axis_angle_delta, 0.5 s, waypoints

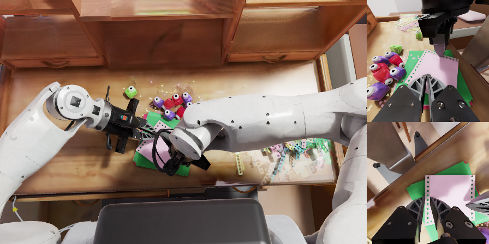R 193 2 24, -12 15 -98, 63 78 5, 10. L 254 76 32, -20 -72 -66, -96 27 0, 0. Camera 96 -2 832, 23 -1 -97, -3 -100 0

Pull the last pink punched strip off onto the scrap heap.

right position: -2.5 1.0 -0.3; rotation: 0.01 0.03 -1.00 21.1; gripper: 0.7
left position: -0.8 -0.6 -0.1; rotation: -0.08 0.77 -0.64 0.3
